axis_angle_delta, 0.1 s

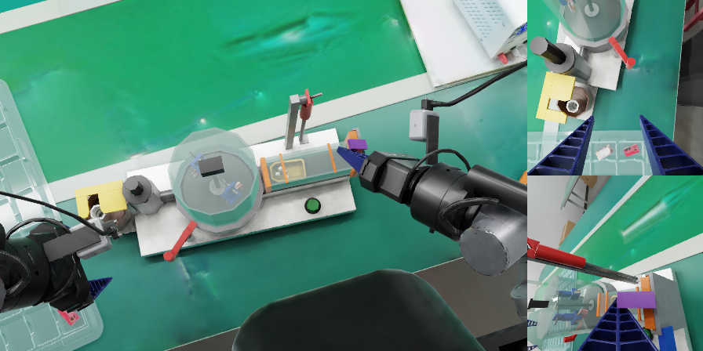R 354 -172 157, 74 45 -50, -6 -70 -71, 0. L 299 226 156, 7 -46 -88, -99 -13 -1, 59. Camera 138 21 1119, 22 -7 -97, -29 -96 0

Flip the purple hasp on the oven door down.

right position: 0.1 -2.3 0.5; rotation: -0.62 -0.44 -0.65 1.0
left position: 0.0 0.0 0.0; rotation: 0.00 0.52 0.85 0.1; gripper: 6.0
